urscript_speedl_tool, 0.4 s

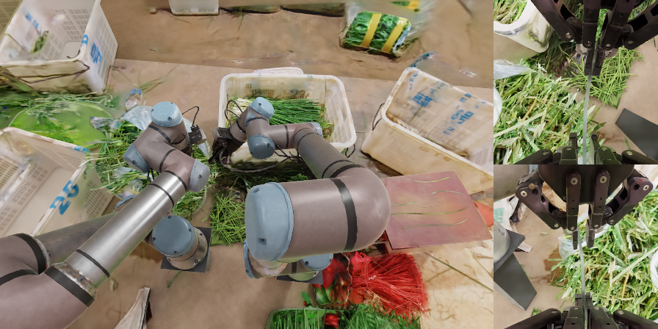R -114 858 461, -58 79 -20, -32 1 95, 5. L -202 846 430, 0 100 0, 42 0 -91, 16. Camera 1378, 2 89 46, 100 -2 0

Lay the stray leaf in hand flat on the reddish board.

speedl(in_tool([-0.248, -0.088, -0.132, -0.05, 0.00, 0.07]), a=5) # right
rq_move(255) # right
speedl(in_tool([-0.035, 0.000, -0.025, 0.00, 0.00, 0.00]), a=5) # left
rq_move(207) # left
